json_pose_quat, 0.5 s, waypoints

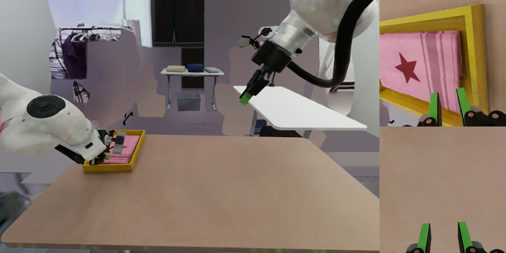R 490 -127 334, 13 45 -88, 96 -27 0, 35. L 521 389 83, 58 2 -82, -82 -3 -58, 24. Camera -46 64 498, 89 -2 -45, -1 -100 2
{"right": {"position": [0.490, -0.127, 0.334], "rotation": [0.146, -0.772, -0.587, -0.194], "gripper": 0.035}, "left": {"position": [0.521, 0.389, 0.083], "rotation": [0.216, -0.687, 0.661, -0.211], "gripper": 0.024}}

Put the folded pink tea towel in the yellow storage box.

{"right": {"gripper": 0.036}, "left": {"position": [0.511, 0.389, 0.197], "rotation": [0.178, -0.699, 0.671, -0.169], "gripper": 0.036}}
